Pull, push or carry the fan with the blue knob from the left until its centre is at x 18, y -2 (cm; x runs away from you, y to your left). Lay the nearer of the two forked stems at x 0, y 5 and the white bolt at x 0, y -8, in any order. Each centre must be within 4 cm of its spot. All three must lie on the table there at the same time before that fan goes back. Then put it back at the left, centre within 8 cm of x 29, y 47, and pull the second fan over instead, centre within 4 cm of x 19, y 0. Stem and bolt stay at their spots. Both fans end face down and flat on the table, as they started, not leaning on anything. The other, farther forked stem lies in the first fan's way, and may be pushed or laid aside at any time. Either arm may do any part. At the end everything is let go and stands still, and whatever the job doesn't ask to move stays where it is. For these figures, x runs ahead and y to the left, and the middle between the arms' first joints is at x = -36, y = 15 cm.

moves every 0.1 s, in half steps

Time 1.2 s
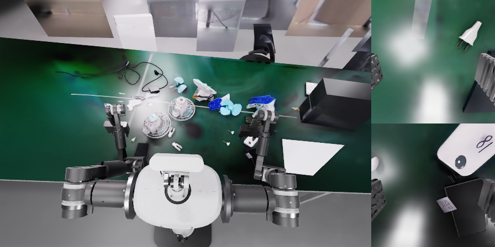C559 R605810402499600498600501497080e612790337 L390812409498600497600502497080e417787345

R481506506499496502500e490500503
R434524516495486506500e463498510
R364540529492472511500e425494521
R295548535492458514500e389486530
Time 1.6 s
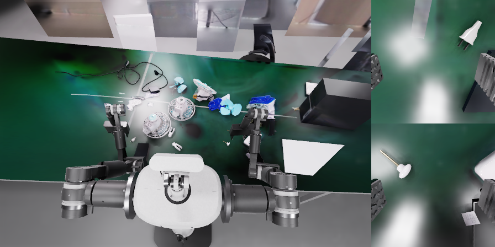C559 R585815407495600495599506511080e601789340 L390812409498600497600502497080e417787345

R241542531493446512500e363474534
R208532511496438509500e350460531
R197514490501434506500e347448526
R211500468506434499500e353438518
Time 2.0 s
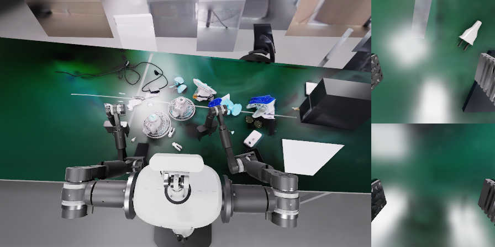C559 R528821409493599492585510552080e573780346 L390812409498600497600502497080e417787345

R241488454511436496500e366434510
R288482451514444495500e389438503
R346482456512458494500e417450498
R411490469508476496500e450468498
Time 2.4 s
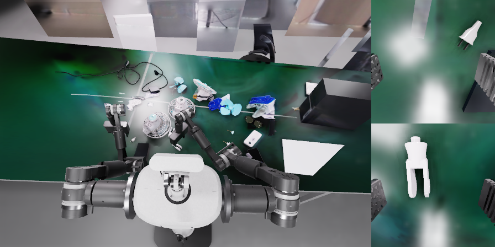C559 R488818401499600500562501579080e552769347 L390812409498600497600502497080e417787345

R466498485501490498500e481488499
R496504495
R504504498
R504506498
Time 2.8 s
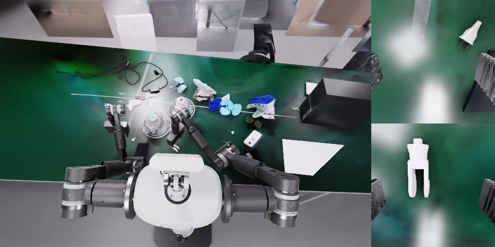C559 R486817400499600501560500580080e550768347 L390812409498600497600502497080e417787345

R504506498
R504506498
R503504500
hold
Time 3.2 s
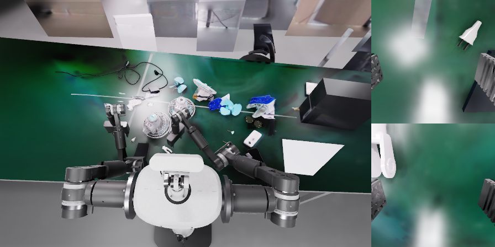C559 R486817400499600500560500580080e550768347 L390812409498600497600502497080e417787345

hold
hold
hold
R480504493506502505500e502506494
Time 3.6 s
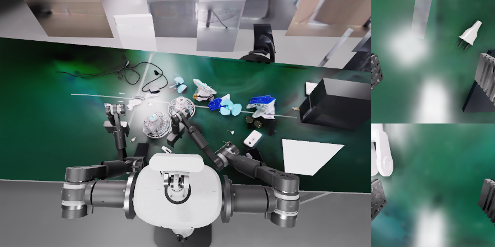C559 R485818400499600501560500580080e550768346 L390812409498600497600502497080e417787345

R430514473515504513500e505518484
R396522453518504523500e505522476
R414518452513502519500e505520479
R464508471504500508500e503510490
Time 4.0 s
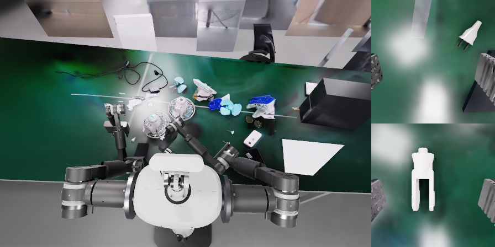C559 R469821393486598511562500578080e551771343 L390812409498600497600502497080e417787345

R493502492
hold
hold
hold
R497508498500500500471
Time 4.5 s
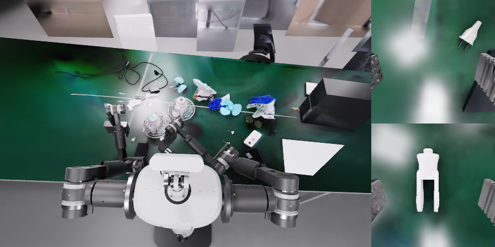C559 R469821393486598511562500578073e551772343 L390812409498600497600502497080e417787345

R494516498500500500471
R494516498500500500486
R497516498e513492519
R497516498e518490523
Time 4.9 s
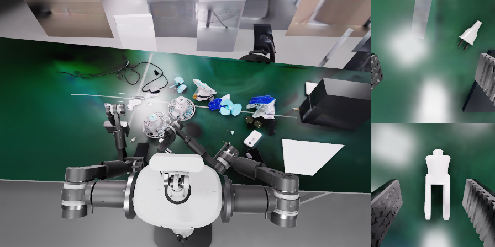C559 R467824391485598510562501578052e552771343 L390812409498600497600502497080e417787345

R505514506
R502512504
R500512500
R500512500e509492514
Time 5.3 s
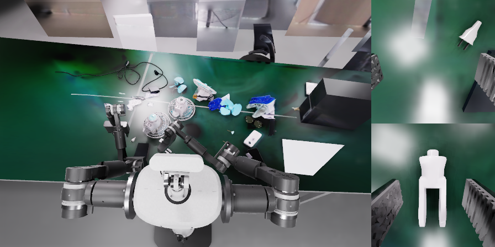C559 R467827392485598511562501578052e553771345 L390812409498600497600502497080e417787345

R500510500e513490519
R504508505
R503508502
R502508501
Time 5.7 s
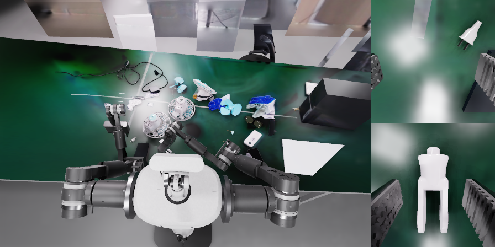C559 R467828392485598511562500578052e554770347 L390812409498600497600502497080e417787345

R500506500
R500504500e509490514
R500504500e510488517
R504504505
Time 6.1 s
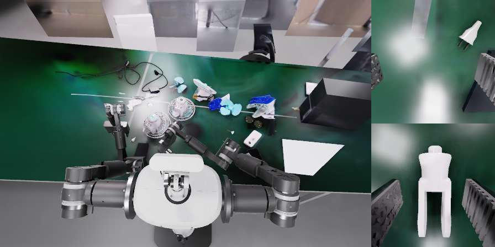C559 R467830392485598511562501578052e555769349 L390812409498600497600502497080e417787345

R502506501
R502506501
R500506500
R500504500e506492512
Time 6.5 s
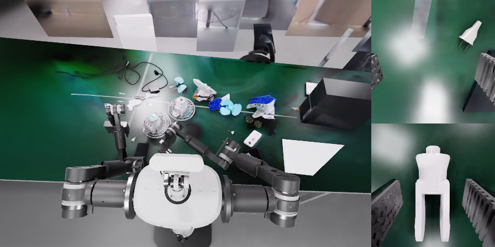C559 R467831392485598511562501578052e556769349 L390812409498600497600502497080e417787345

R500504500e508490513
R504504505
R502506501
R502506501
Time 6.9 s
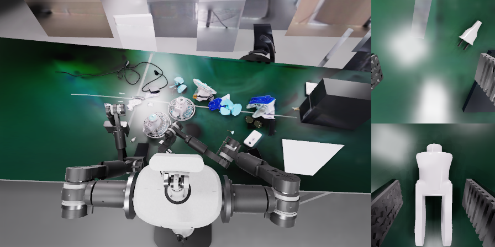C559 R467831392485598511562500578052e556768350 L390812409498600497600502497080e417787345

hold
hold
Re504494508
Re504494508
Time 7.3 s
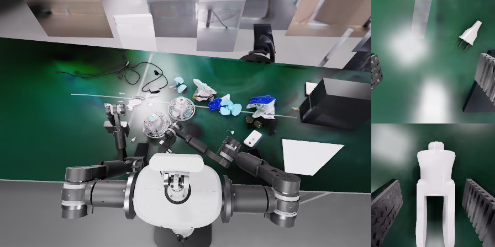C559 R467832392485598511562501578052e557768351 L390812409498600497600502497080e417787345

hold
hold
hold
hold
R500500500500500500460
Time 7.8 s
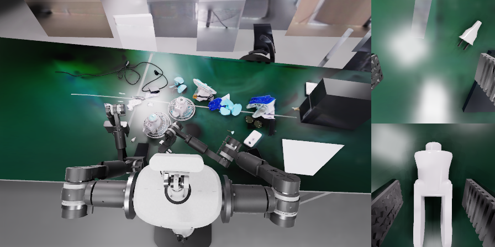C559 R467832392486598511562500578044e557767351 L390812409498600497600502497080e417787345

R498500499500500500460
R498500499500500500464
R500500500500500500476
R500500500500500500476
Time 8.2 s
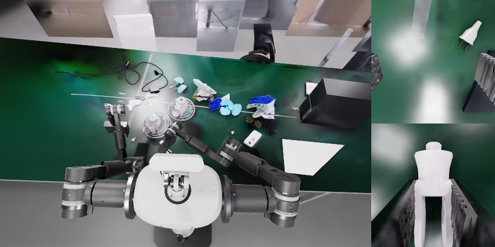C559 R467832392486598511562500578024e557767351 L390812409498600497600502497080e417787345

R500500500500500500476
R501488498
R500476500
R499482502
R499482502
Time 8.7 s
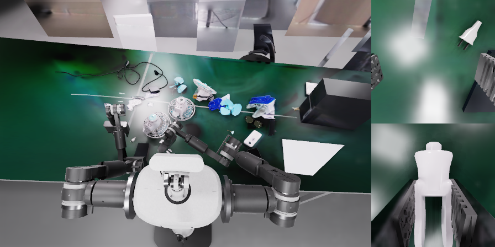C559 R468829392486598511562500578024e557766352 L390812409498600497600502497080e417787345

R500476500
R499482502
R499492502e505488514
Re504490511
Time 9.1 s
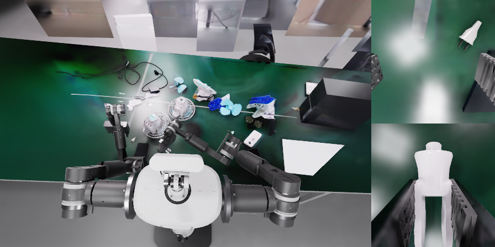C559 R467826391485598510562501578024e557765353 L390812409498600497600502497080e417787345

R504498505
hold
hold
hold
R507502500500498500490e509504502
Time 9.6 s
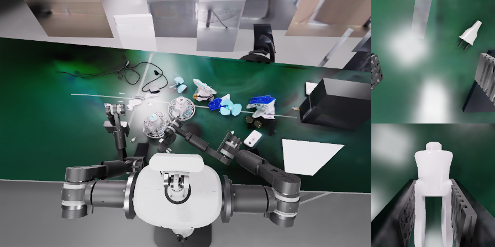C559 R467826392486598511562500578024e559765354 L390812409498600497600502497080e417787345

R530506500500490500490e530516503
R562510501499480502490e564530505
R593514499499472502490e594540504
R618516495500466500490e616544501
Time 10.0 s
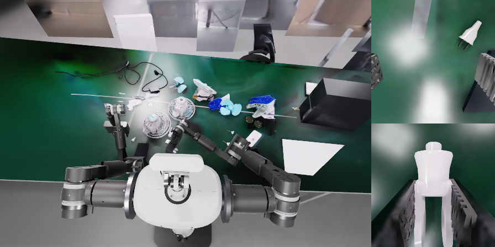C559 R481827391483598508547501588024e572771355 L390812409498600497600502497080e417787345

R636514484500462500490e632544493
R645512472500458500490e641540484
R646508461501456498490e640532479
R638504455502460497490e631522474
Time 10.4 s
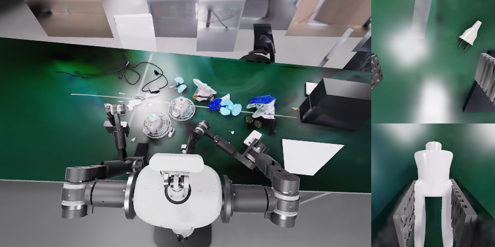C559 R508828384481598503515500599024e598778352 L390812409498600497600502497080e417787345

R619500453502464497490e613512474
R594500460501472498490e587506477
R558500475501484498490e553502485
R524502491e522500494
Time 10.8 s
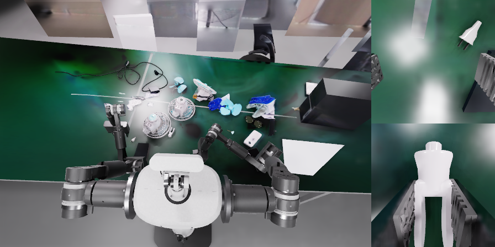C559 R524828378482598501498499600024e614779348 L390812409498600497600502497080e417787345

R506500499
R501500498
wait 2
L525496521508512496500e507500498
L590480566529542487500e525498493
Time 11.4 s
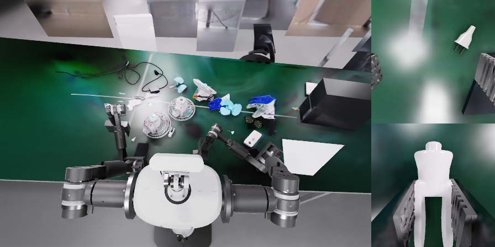C559 R524828377482598501498499600024e614779348 L395811414501600503599499488080e418787345

L670450603551574478500e546496489
L721420605563586472500e557494487
L718404578560576472500e552492486
L652426540541548481500e537494490
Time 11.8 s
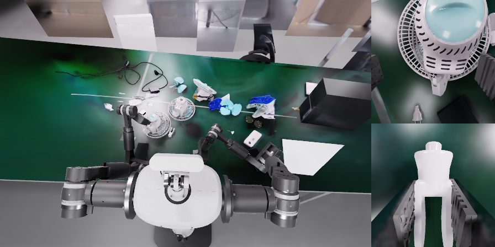C559 R524828377482598501498499600024e614779348 L435795433530589535578499437080e427786343

L564468510516518492500e516498495
L513494499
hold
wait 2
R500504500 L499514502
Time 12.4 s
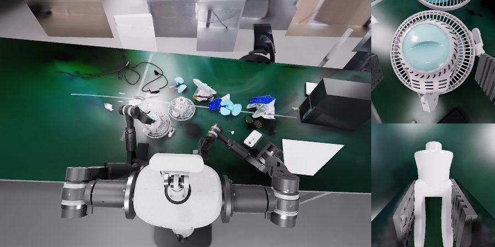C559 R524828377482598501498499600024e615779348 L441792434533586538574500433080e428786342

R500506500 L497524500
R500504500 L497520498e452520494
R500506500 L497520500e438524497
R500506500 L489528502500500503500
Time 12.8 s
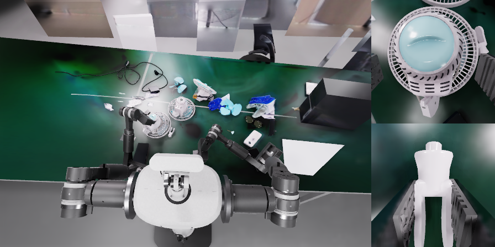C559 R524828377482598501498499600024e615780348 L440796434534586538575500434080e421789341

R500504500 L493522500
R500504500 L497520498e451516496
R500506500e507492508 L497522500499498502500e435518497
R500506500e507490508 L488524499
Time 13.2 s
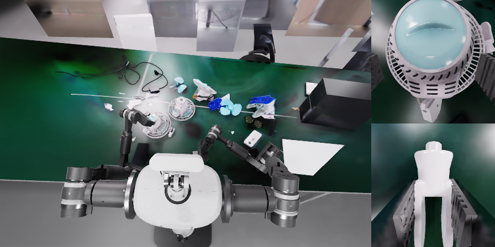C559 R524830376482598500497499600024e615779348 L439801434533587538576500435080e413792340

R503504502 L494520498
R502504501 L498518499e459510495
R500504500 L500518500e450510498
R500504500 L493518500
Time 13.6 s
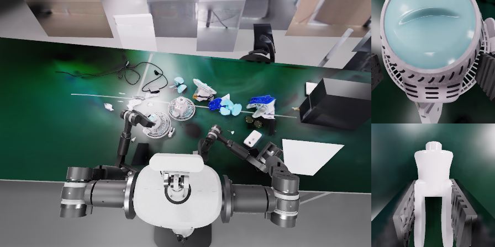C559 R524830377482598500498499600024e616779348 L439804434533587538575500434080e406794339

L496514499
R500502500 L498512499
R499502502 L500512500e467504498
R499504502 L500512500e461504499
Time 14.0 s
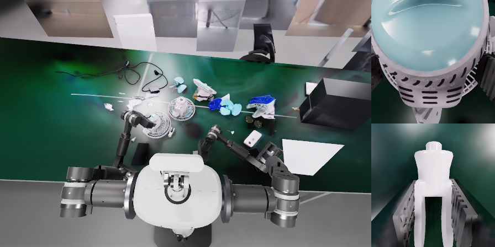C559 R524831377482598501498499600025e616779348 L440806434533586538576500434080e403795338

L493512500
Re506492509 L497510498
Re506490509 L500506500
R502502501 L500506500
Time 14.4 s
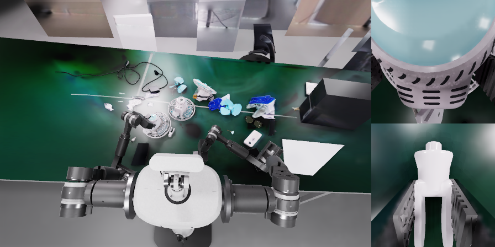C559 R524831377482598500497499600024e616778349 L439808434533587538575500434080e401795338

L500506500e478502499
L500506500e476502499
L496506499
R500502500 L498506499
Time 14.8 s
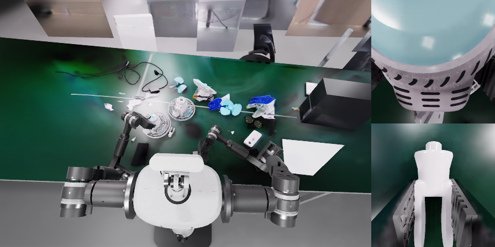C559 R524832377482598500497499600024e616778349 L439809434533587538575500434080e398795338

L500506500
L500504500
R500502500 L500504500
L500506500
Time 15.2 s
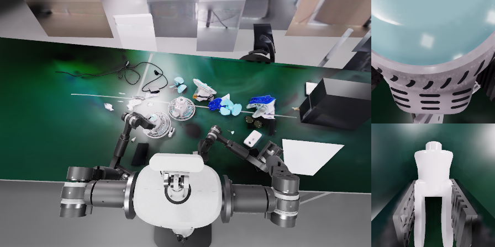C559 R524832377482598500497499600024e616778349 L439810434533587538575500434080e398795337

R500502500e504492508 L500506500e484502498
Re504492508 L500506500e484502498
L498506499
R500502500 L498504499
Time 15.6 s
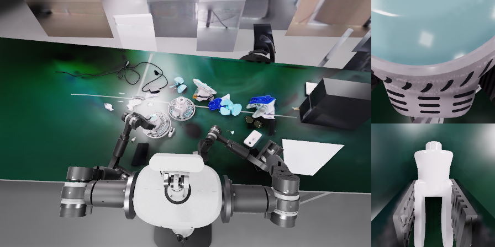C559 R524832377482598500497499600024e617777349 L439811434533587538575500434080e396795337

hold
hold
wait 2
R500502500500500500528 L500500500500500500460
R500500500500500500528 L500500500500500500460
